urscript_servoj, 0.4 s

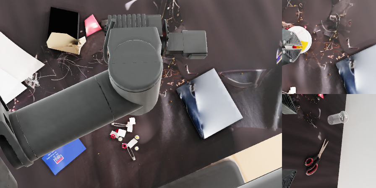R joints 26 -13 -31 -155 -4 72 43, 369 -318 216, 76 25 -59, 30 -95 -2, 108. L joints -54 14 -88 -95 -34 66 -82, 381 -9 29, 0 0 -100, -97 26 0, 8. Camera 162 52 850, 20 -6 -98, -30 -95 0
servoj([0.4558, -0.2211, -0.5343, -2.7123, -0.0668, 1.2515, 0.7470]) # right
rq_move(0) # right
servoj([-0.9384, 0.2450, -1.5403, -1.6541, -0.5868, 1.1472, -1.4243]) # left
rq_move(237) # left

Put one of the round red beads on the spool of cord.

servoj([-0.9377, 0.2432, -1.5390, -1.6518, -0.5862, 1.1472, -1.4240]) # left
rq_move(201) # left
